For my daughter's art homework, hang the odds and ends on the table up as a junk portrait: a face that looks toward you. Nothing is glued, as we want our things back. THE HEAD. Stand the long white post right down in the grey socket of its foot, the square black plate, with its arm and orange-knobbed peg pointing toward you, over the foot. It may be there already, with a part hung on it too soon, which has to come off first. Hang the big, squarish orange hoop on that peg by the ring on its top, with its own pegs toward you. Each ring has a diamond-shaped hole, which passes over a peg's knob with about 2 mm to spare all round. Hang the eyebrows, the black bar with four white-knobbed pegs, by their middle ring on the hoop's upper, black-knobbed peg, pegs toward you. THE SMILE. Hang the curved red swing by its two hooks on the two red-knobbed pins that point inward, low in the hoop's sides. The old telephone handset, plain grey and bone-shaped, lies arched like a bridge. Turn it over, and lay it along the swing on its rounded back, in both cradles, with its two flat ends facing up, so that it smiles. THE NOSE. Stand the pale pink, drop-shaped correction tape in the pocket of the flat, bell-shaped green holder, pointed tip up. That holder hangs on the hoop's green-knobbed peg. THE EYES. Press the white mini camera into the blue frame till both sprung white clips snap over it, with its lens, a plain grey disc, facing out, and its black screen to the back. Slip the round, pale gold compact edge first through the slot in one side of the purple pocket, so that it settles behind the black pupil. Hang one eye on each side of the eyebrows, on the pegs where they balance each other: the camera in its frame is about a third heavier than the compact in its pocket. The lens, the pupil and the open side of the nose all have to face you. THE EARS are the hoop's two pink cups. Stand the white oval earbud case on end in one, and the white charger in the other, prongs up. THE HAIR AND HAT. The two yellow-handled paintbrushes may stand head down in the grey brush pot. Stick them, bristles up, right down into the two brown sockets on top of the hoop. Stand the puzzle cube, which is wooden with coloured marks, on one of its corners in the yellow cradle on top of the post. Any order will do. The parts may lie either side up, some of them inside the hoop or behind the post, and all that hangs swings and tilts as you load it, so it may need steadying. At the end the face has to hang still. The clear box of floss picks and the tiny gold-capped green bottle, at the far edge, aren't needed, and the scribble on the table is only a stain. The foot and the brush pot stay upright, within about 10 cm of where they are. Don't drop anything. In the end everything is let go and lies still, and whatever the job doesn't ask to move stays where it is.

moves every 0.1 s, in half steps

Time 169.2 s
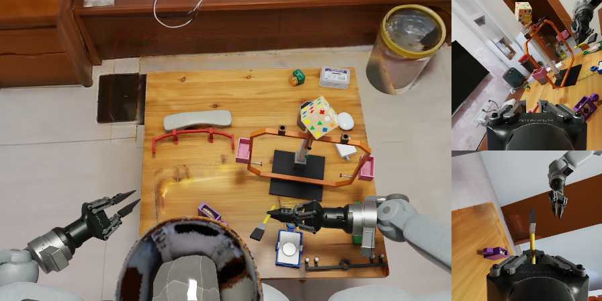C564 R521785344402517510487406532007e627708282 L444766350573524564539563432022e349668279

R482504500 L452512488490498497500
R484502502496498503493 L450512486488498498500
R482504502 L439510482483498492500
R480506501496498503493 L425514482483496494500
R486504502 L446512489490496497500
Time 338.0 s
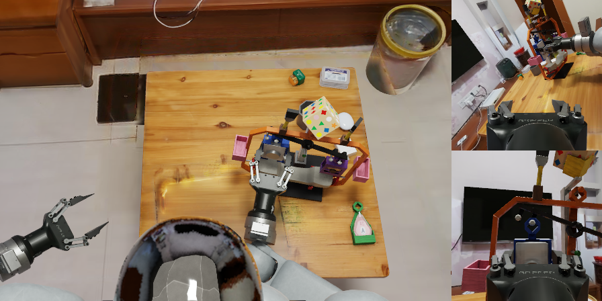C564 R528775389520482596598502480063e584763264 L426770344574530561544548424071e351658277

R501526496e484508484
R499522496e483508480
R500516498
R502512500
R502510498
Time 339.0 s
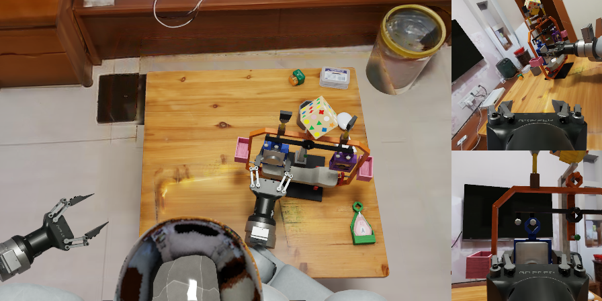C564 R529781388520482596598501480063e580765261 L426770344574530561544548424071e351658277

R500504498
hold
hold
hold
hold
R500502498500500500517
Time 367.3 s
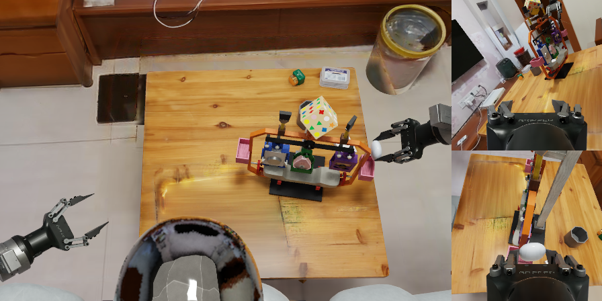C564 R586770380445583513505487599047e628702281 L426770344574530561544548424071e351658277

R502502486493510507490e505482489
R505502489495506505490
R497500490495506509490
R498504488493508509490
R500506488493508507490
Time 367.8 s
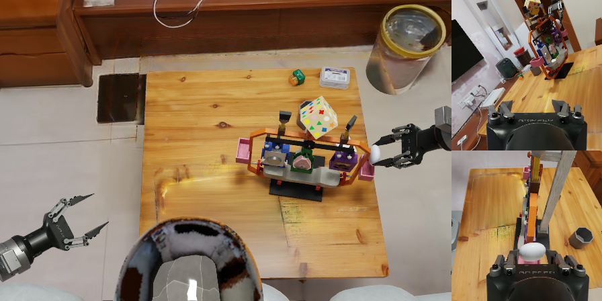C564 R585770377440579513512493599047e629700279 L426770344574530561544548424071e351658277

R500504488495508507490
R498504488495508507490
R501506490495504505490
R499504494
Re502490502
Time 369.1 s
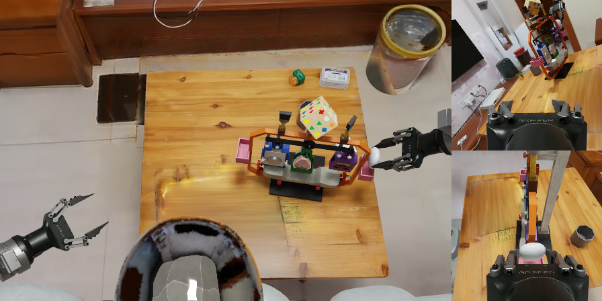C564 R585771376438577514517496598047e629698278 L426770344574530561544548424071e351658277

R498514498499508496490
R496516497499508496490
R496510497
R497504494
R500514498
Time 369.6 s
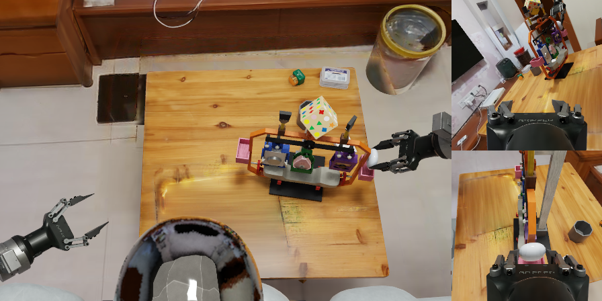C564 R585773377441579517522495597047e630697276 L426770344574530561544548424071e351658277

R500524498
R500528498
R498524498
R500518500
R500512498
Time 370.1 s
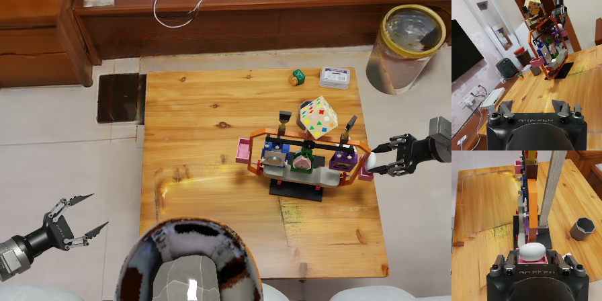C564 R585777376441579517522495597047e629698277 L426770344574530561544548424071e351658277

R498512498
R498514498
R498516498
R500516500
R500512500
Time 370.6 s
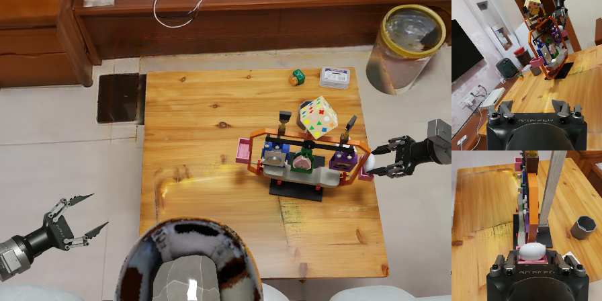C564 R585780377441579517522495597047e629699277 L426770344574530561544548424071e351658277

R498508500
R498504498
R498504498
R500504498
R500504498
R500504498
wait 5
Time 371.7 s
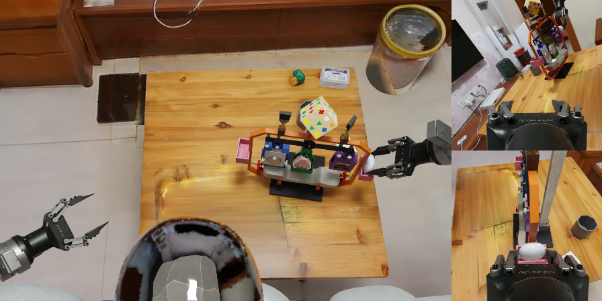C564 R585781376441579517522496597047e629699277 L426770344574530561544548424071e351658277

R498500500500500500518
R500500500500500500518
R500500500500500500515
R498500500500500500505
hold
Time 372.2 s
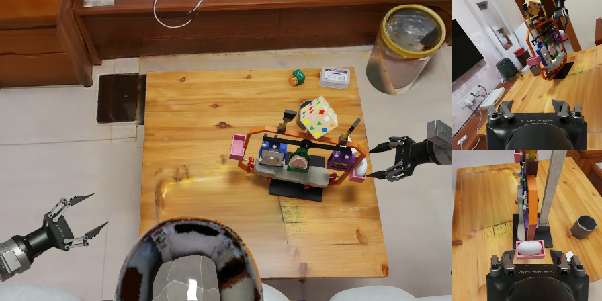C564 R585781377441579517522496597063e629699277 L426770344574530561544548424071e351658277

hold
hold
R512484496
R523468493
R528454514500508500500
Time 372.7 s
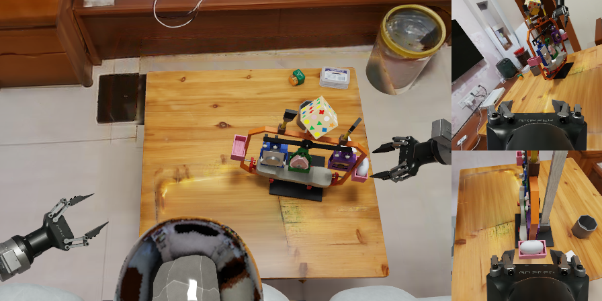C564 R587778376441579517523497597063e629698277 L426770344574530561544548424071e351658277

R525452535498516500500
R517472554494526499500
R513492569490534497500
R515514567487534496500
R522524562487534494500
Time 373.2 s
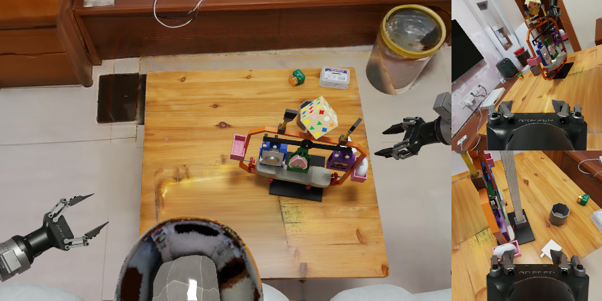C564 R592775388448582523545503589063e628701282 L426770344574530561544548424071e351658277

R519538556487534494500
R511546553489532493500
R504532530493518495500
R493532525495516495500
R491544538493526493500
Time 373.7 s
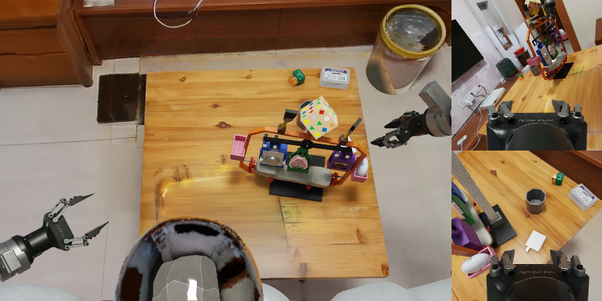C564 R595786400461588528568507573063e625706291 L426770344574530561544548424071e351658277

R480544531494520497500
R475546527496520497500
R480552529495526495500
R467556524494522497500
R479554521493520495500
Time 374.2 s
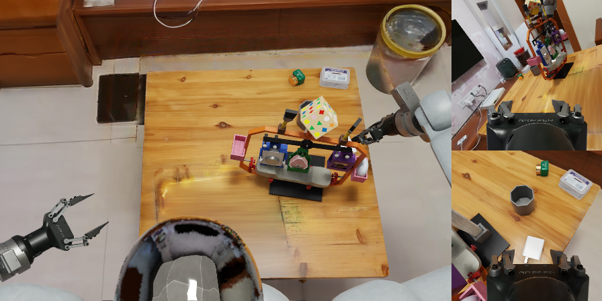C564 R588798407469590531581508558063e622707298 L426770344574530561544548424071e351658277

R491548521493520493500
R492544513493518495500e484472544
R494530513496512497500
R501526506496512499500
R505522505496512501500
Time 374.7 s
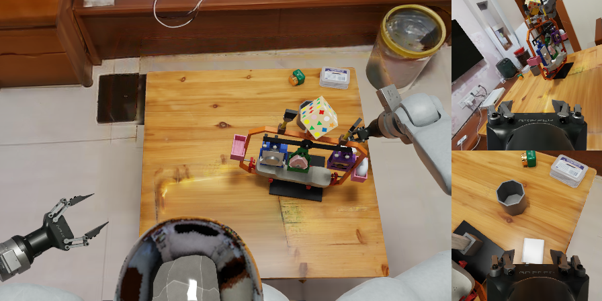C564 R586809410476592530590509543063e619701308 L426770344574530561544548424071e351658277

R506520503496510499500
R505516505498510500500
R503510504498506500500
R502510502498506500500e494486515
R502510502498506500500e492482517
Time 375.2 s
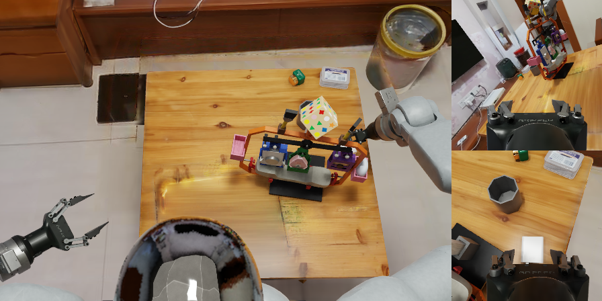C564 R586813411478593530593510537063e617701310 L426770344574530561544548424071e351658277

R504508503498504498500
R505508505498506500500
R501506504
Re497486510
Re497484508
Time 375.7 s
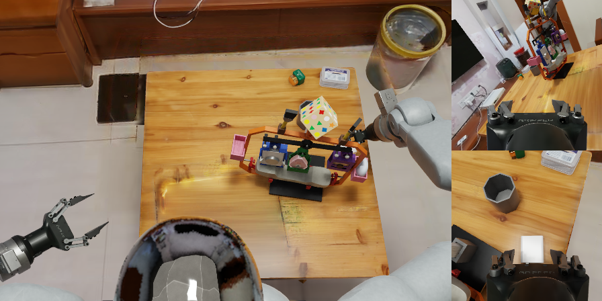C564 R586816411479593529594511533063e616699313 L426770344574530561544548424071e351658277

R504494503
R503494504
R503496504
R503498504
R502496502
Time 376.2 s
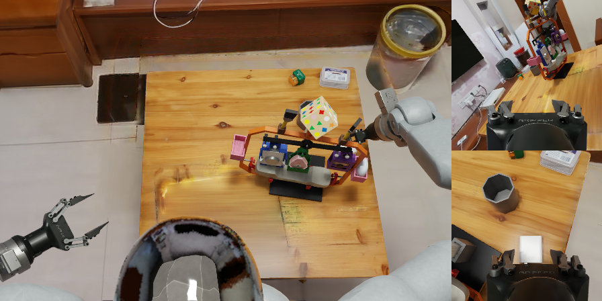C564 R587816411479593529594511533063e615699314 L426770344574530561544548424071e351658277

R500496502
R498496502
R498496502
R500496502
R500496502
R498496502
R498496502
R495512509
R490528515
R487540512
R493536509
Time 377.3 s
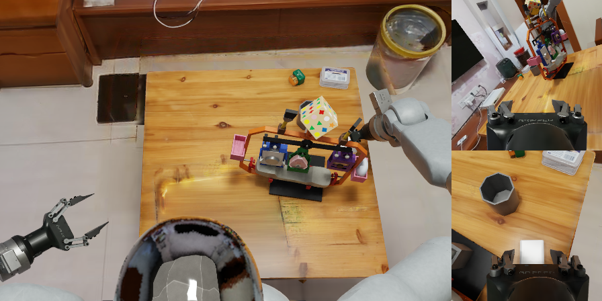C564 R585821413479593529594511534063e613701317 L426770344574530561544548424071e351658277

R497530508e479498527
R499516506e485486524
R503508506
R501508510
R497512506
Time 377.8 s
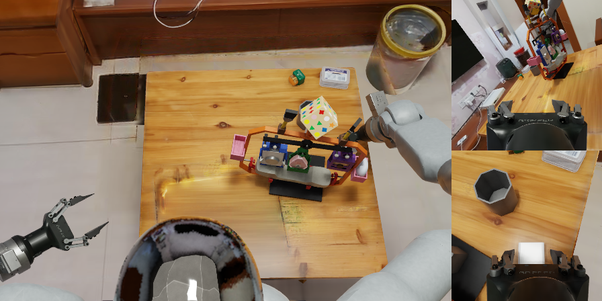C564 R584825415479593529594510534063e609701321 L426770344574530561544548424071e351658277

R496512503
R498510502e488492516
R499510504e486488520
R501508506
R501504506
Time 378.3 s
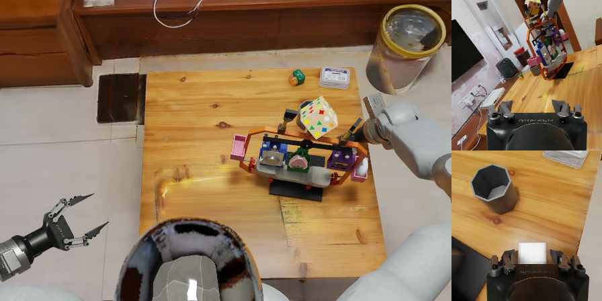C564 R583828415479593529594510533063e607701324 L426770344574530561544548424071e351658277

R499500504
hold
hold
hold
R500500500500500500460
R500500500500500498460
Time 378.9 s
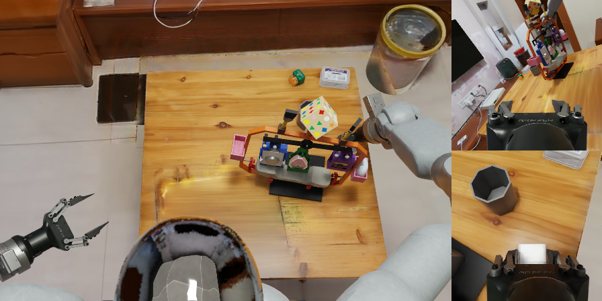C564 R583828416479593529594511533051e606701325 L426770344574530561544548424071e351658277

R500500500500500500460
R500500500500500500460
R500500500500500500460
R502500500500500500460
hold
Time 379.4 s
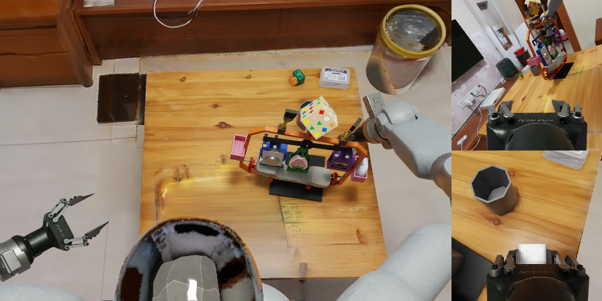C564 R583828416479593529594511533049e607700324 L426770344574530561544548424071e351660276

R502478500 L520508497504500499490
R502458500 L538518495508504497490
R520444514502504500490 L556524493511506494493
R537446521502508500490 L558528496516506496500
R537458521500508500490 L550522497512506496500
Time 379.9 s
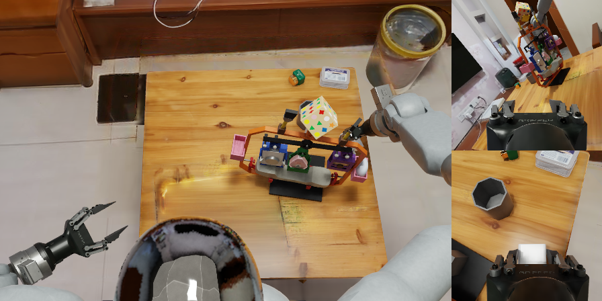C564 R587820417480594529595511530049e609696323 L437775342577523559541553426062e348674273

R547464522500510502490e497474506 L542520499512504496500
R562466524500512502490e495476509 L544522498514506498500
R576464526502512498490 L550526496512506496500
R551474522502510500490 L530516500508504499500
R548474510500510502490 L526516501508502499500
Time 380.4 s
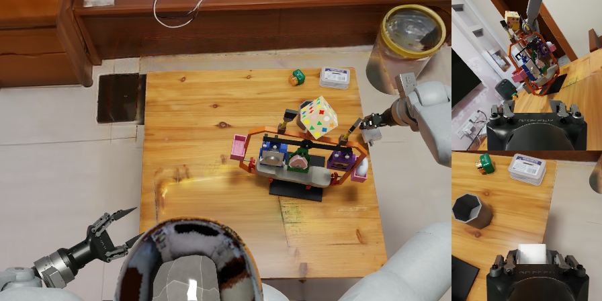C564 R599813421481593530597512522049e609693324 L448780341580516557540558429062e347689269

R561468502501512504490 L534518500510504499500
R575462502503514504490 L542520497510504497500
R555472503500512502490e504480497 L524514501506502499500
R540474481501510506490e514472486 L522514501506502499500
R539470463501508508490 L528516498508504499500
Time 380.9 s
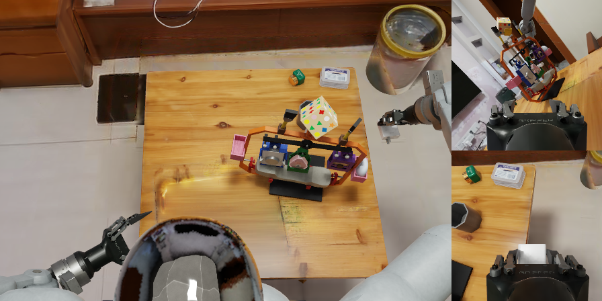C564 R612806419480592532598517513049e612689320 L457785339583510555538563432062e348702266

R552468447499510510490 L534518498508504497500
R530480466501506506490 L518512500506502499500
R509484461501504508490 L516512500506502499500
R496484442501504510490 L520514499506502499500
R507482429500506512490e538472433 L526514499506502499500
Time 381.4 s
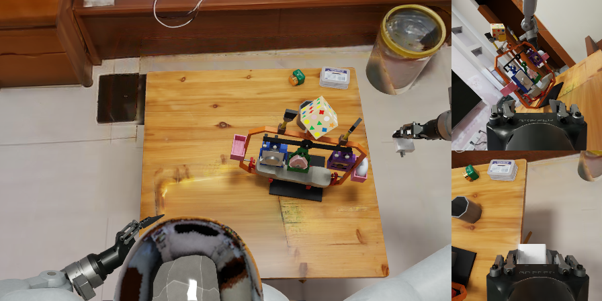C564 R618802405475591533597525507049e620684307 L464788339584505553537566435062e351712264

R501486449499502508490e519476461 L516510500
R492488455501502508490 L514510498504502499500
R484486442502502512490 L518512498506504499500
R488490425500504512490 L520512497
R490492451501502508490 L512508498
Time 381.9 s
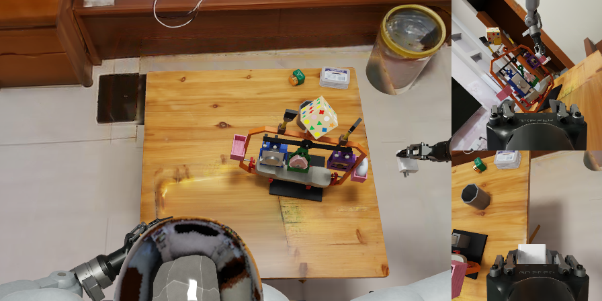C564 R617800391469589534595532504049e626681294 L468790338585503552536568437062e353718264

R480490456501500508490 L512508498504502499500
R475488445501502510490e515494442 L514510498
R475492431500504512490 L516510498504502499500
R480494452499502510490 L510506499
R474492457501502510490 L508506501
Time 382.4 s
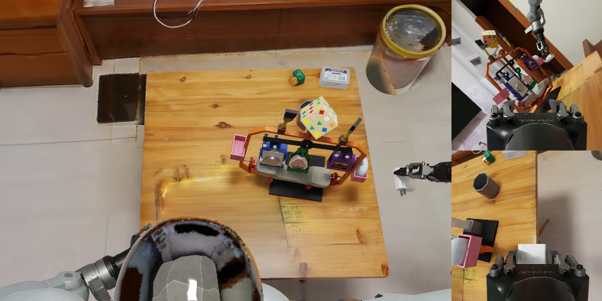C564 R612798377462586534592540502049e630682279 L472792338586501551536570438062e355723263

R467490448501502510490 L510506499502500500500
R463492434500502512490 L512508496504502497500
R471490459499502510490 L506506499
R467488464501504510490 L504506501e502504512
R462488455502504512490 L508504499e502502514
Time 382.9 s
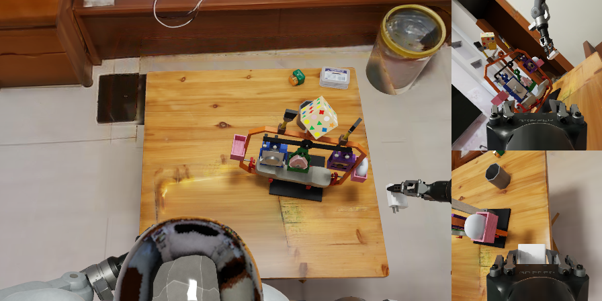C564 R605797364456583534588548499049e631686263 L474793337587499550536571439062e356725264

R456492439500504514490 L508506499502502502500
R467490462501502510490 L504504499
R463492462499504508490 L502502500
R454492456497506510490 L504504499
R444494443498506514490 L506504499502500500500
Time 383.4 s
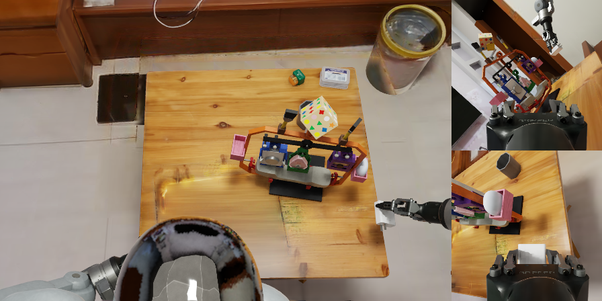C564 R595796352449578536583556495049e629689249 L475794337587499549535572440062e357726265

R463496462499504510490 L504504497
R458494469499504508490 L502504500
R443492467497506510490 L502504500
R432492458498508514490e495474476 L504502499e500500514
R454494472499506510490e499468494 Le500498516
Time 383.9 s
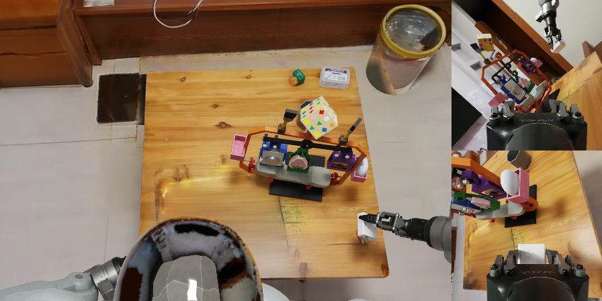C564 R583794343444574538576564489049e628687241 L476794337587498549535572440062e357727265

R452500470495504509490 L500502498
R438494476497508510490
R426494471498510512490 L500502500502502500500
R447496477497506510490e501478504
R445496483497504510490e504476518
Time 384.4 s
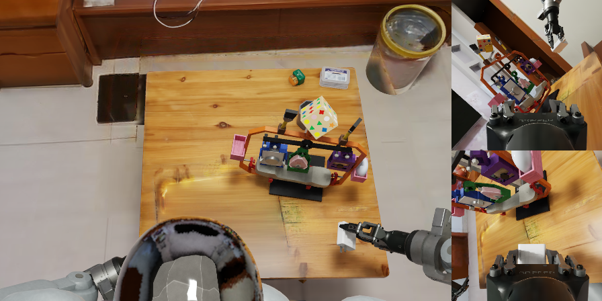C564 R570794338441570541570570482049e627684240 L476795337587498549535572440062e357727267

R434498486495508511490
R421494484496508513490
R442494487497504508490 Le498496512
R442496491497506508490 Le498496514
R433496497497510510490
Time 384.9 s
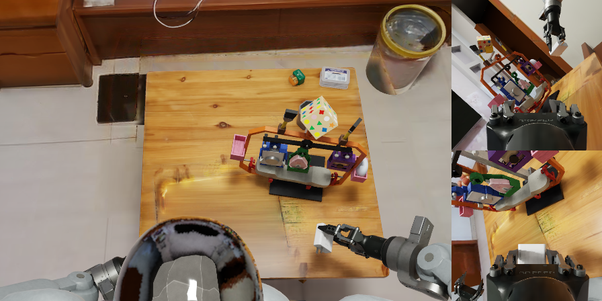C564 R557793337439566543563574476050e628682243 L477794337588497548535572440062e357727268

R418498493495508511490e510496545
R441498494497504508490e509496537
R439498494497502508490 L496502503
R434498503497508508490
R417496501495508511490
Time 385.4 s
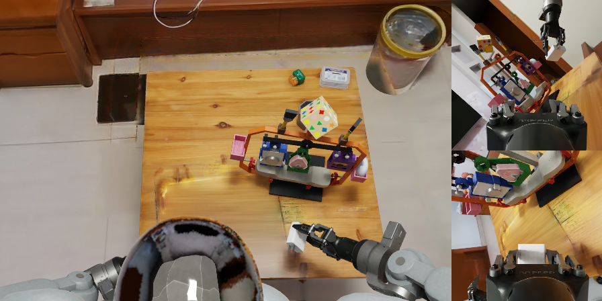C564 R541793337438563547555578469050e630683253 L477794337587497548535572440062e357727268

R441496498495504509490
R443498499495504507490
R437502508495508507490 Le498496512
R416498503495506511490 Le498494514
R441498500497502506490
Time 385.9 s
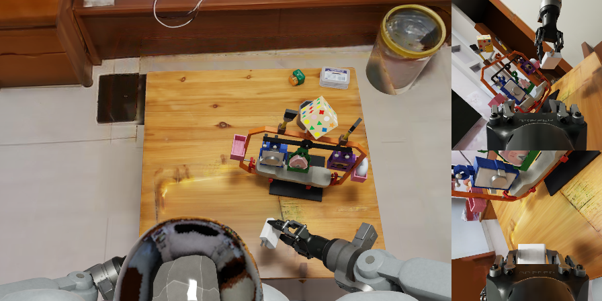C564 R524794339437560549546580462050e631689270 L476794337587498548535572440062e357726270

R441498500495502507490
R437502510493508507490
R418500509493506509490e485550569
R442498504497502506490e489540538
R444500505495504505490
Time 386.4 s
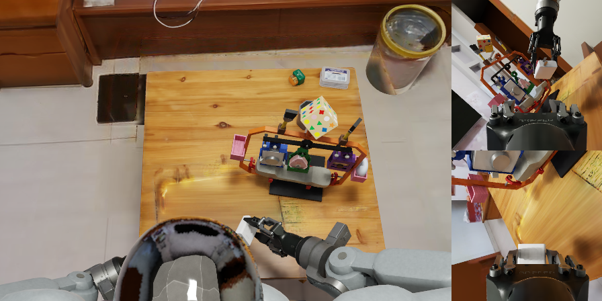C564 R510795341437560549540580455050e628697285 L476794337587498548535572440062e357726270

R438506516491506505490
R423500514491504507490
R449502513494504503490
R457504512494502501490e482540520
R464508515492502501490e485540512 Le498496512
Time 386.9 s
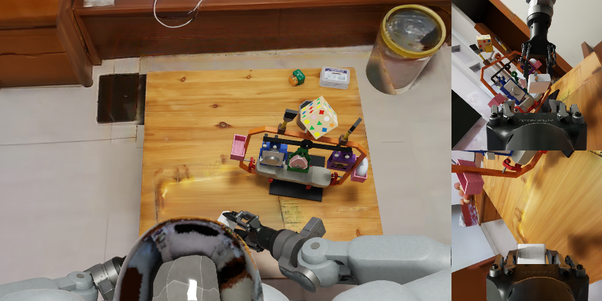C564 R497797345437562547536577447050e623707297 L476794337587498549535572440062e357726270

R466504517492502503490 Le498496514
R474504516494502501490
R477502513496502499490
R481500509496500501490e493530493
R485498508e498532482
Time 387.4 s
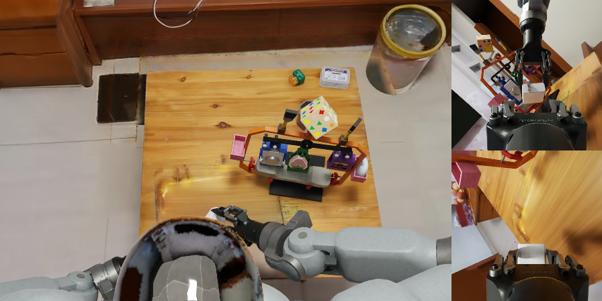C564 R490798347437564544535574442050e619714300 L476794337587498548535572440062e357726272

R491502507498502500490
R493502507
R489500506498502500490
R491502507e494526487
R491500505498500500490e497528480
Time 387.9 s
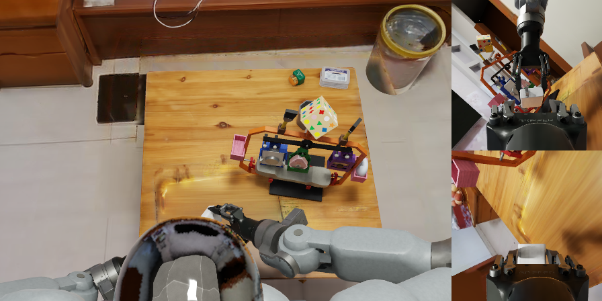C564 R488799348438566544535572440050e618718298 L476794337587498548535572440062e357726272

R496498503
R498496502
hold
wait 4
L509502505497498494500
L518502512496496488500
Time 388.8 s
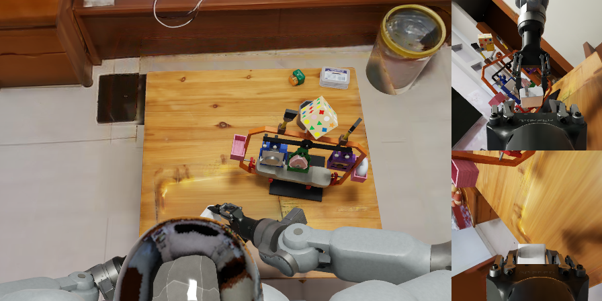C564 R488799348438565544534572440050e618720297 L477795338587496550538571440062e357727272

L528502514497496490500
L526502515497498494500
L524500513
L515500506
L513498506
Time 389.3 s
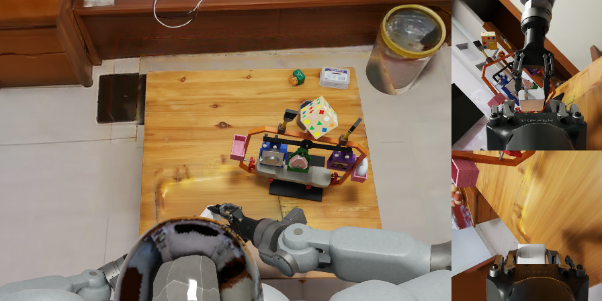C564 R488799348438565543534572440050e618720297 L482795341586493551541568440062e361732273

L513498506
L515496508
L513496506
L513496506
L513496506
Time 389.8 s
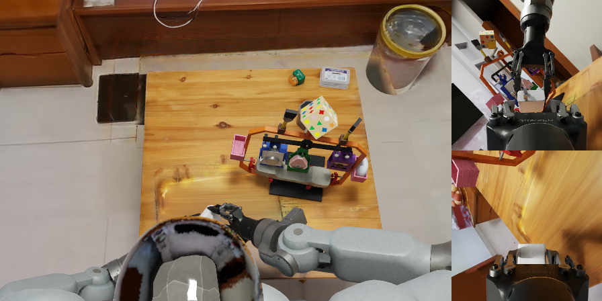C564 R488799348438565543534572440050e618720297 L485795342586494551541568439062e362734274

L513496506
L511496505
L506496503e502502514
L504496501e502500512
hold
